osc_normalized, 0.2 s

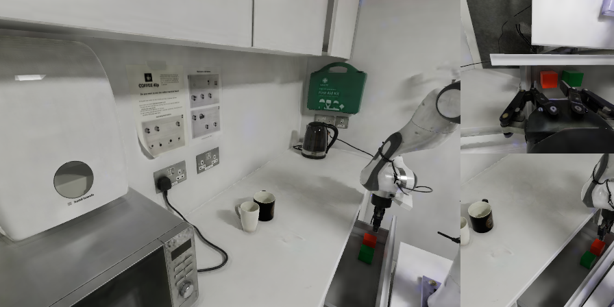R 257 -265 -92, -5 9 -99, -5 99 9, 61. Camera 238 785 585, 60 -72 -35, -77 -63 -1

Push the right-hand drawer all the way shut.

[-0.071, -0.086, 0.213, 0.319, -0.005, -0.012, 0.11]
